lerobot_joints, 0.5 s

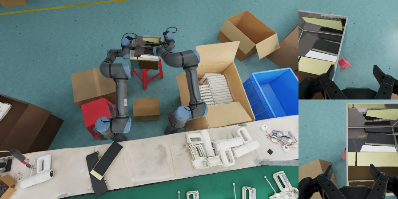R joints 82 -155 -54 -31 87 4, -914 -40 712, -47 12 -87, 23 97 0, 87. L joints 96 -148 -67 -27 85 9, -906 370 730, -48 5 -88, 8 100 1, 88. Camera 324 -2 2049, -40 6 -92, 14 99 0
{"right_j1.pos": 82.5, "right_j2.pos": -155.3, "right_j3.pos": -54.3, "right_j4.pos": -31.3, "right_j5.pos": 87.3, "right_j6.pos": 4.2, "right_grip.pos": 100, "left_j1.pos": 96.4, "left_j2.pos": -147.5, "left_j3.pos": -67.0, "left_j4.pos": -27.2, "left_j5.pos": 84.5, "left_j6.pos": 8.6, "left_grip.pos": 100}

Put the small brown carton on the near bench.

{"right_j1.pos": 82.2, "right_j2.pos": -151.2, "right_j3.pos": -60.3, "right_j4.pos": -29.5, "right_j5.pos": 87.4, "right_j6.pos": 4.0, "right_grip.pos": 100, "left_j1.pos": 95.2, "left_j2.pos": -142.8, "left_j3.pos": -75.3, "left_j4.pos": -20.6, "left_j5.pos": 86.9, "left_j6.pos": 3.1, "left_grip.pos": 100}
